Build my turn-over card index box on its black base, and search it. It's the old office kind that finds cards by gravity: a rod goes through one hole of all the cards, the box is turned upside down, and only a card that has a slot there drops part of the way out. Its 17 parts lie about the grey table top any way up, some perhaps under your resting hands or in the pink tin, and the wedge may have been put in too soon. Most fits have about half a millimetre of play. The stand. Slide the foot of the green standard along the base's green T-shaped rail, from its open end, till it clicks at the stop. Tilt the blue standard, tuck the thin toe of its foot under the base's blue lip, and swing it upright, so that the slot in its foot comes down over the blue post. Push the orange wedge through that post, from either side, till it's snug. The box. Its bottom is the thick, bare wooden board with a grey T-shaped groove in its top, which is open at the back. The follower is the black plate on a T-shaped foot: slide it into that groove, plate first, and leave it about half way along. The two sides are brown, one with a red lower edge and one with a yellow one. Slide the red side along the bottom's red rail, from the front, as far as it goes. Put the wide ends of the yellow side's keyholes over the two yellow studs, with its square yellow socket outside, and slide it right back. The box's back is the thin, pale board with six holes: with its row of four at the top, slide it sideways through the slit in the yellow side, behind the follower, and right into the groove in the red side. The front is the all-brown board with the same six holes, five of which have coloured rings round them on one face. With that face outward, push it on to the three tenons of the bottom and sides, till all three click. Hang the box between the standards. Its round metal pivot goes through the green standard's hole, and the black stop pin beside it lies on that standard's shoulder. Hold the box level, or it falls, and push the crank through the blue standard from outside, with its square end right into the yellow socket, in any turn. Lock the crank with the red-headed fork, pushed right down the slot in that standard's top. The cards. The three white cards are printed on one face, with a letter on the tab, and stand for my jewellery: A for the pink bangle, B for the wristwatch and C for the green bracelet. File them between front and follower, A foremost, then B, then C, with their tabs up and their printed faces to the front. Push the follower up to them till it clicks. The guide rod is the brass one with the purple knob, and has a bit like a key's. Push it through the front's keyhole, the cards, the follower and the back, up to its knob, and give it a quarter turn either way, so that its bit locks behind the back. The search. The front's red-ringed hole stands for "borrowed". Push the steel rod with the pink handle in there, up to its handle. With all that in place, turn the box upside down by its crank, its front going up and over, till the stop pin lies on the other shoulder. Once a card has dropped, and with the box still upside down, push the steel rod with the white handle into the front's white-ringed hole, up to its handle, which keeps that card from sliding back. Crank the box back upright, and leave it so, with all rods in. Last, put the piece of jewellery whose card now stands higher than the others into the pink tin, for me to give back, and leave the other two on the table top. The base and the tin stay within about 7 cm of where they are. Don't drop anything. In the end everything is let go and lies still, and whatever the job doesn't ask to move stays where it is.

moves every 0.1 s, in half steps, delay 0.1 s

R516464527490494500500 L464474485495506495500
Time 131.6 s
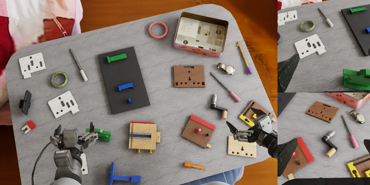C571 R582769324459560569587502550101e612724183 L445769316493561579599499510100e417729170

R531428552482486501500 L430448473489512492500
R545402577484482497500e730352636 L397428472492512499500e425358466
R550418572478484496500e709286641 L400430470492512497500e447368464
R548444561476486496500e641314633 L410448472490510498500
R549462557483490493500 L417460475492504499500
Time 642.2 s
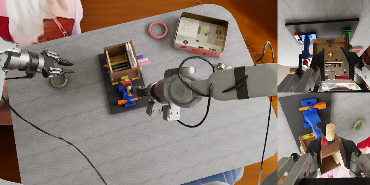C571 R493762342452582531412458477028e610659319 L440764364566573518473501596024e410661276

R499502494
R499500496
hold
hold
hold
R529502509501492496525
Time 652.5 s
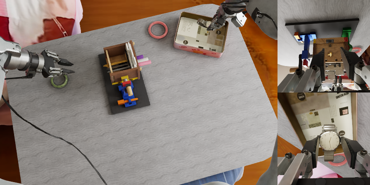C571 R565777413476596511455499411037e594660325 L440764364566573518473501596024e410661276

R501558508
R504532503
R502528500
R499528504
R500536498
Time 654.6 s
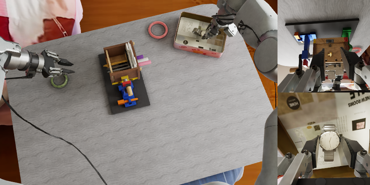C571 R564798415476596512455500411037e587679328 L440764364566573518473501596024e410661276

R500514500498500498490
R500508502
R502508500
R504510501
R504508499
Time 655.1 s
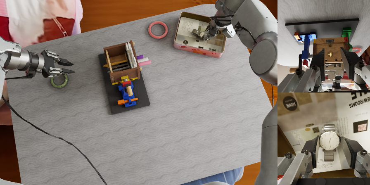C571 R564801415477597511455499411037e585681328 L440764364566573518473501596024e410661276

hold
hold
hold
R500500500500500500514
R500500500500500500512
R500500500500500500510
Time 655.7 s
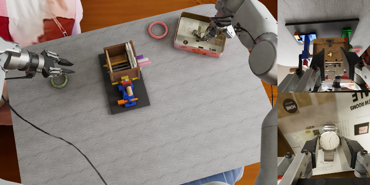C571 R564802415477597511455499411042e585682328 L440764364566573518473501596024e410661276

hold
hold
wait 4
R507472497
R514442492
R514454499
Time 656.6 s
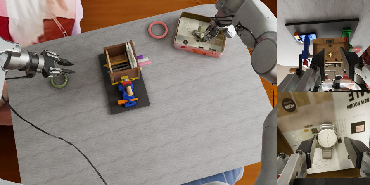C571 R565798414477597511455499411048e586680328 L440764364566573518473501596024e410661276

R504486499
R501506492
R503504494
R503504496
R504502499
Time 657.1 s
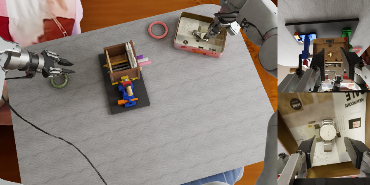C571 R565794414476597511455499411048e589674328 L440764364566573518473501596024e410661276

R504500501
R504500501
R504502499
R504502499
R504502499
R504502499
R504500501
R504500499
R507472497
R511442496
R512424502
R509426497
R505460495
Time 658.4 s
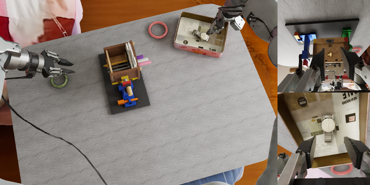C571 R567783414477597511455499411048e592666327 L440764364566573518473501596024e410661276

R505488497
R505506493
R505504497
R504502499
R504502499
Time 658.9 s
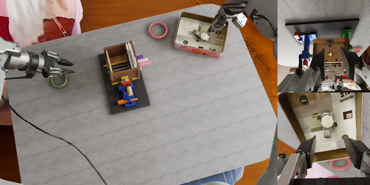C571 R567779413477597511455499411048e593663326 L440764364566573518473501596024e410661276

R504502499
R504502499
R504502499
R504502499
hold
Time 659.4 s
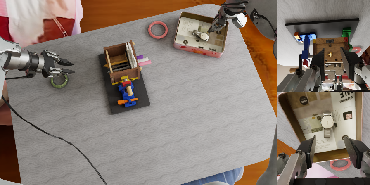C571 R567779413477597511455499411048e593663326 L440764364566573518473501596024e410661276

hold
hold
hold
hold
hold
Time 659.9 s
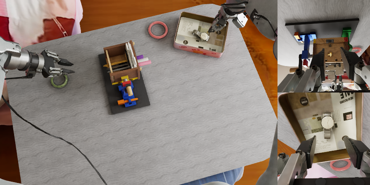C571 R567779413477597511455499411048e593663326 L440764364566573518473501596024e410661276

done
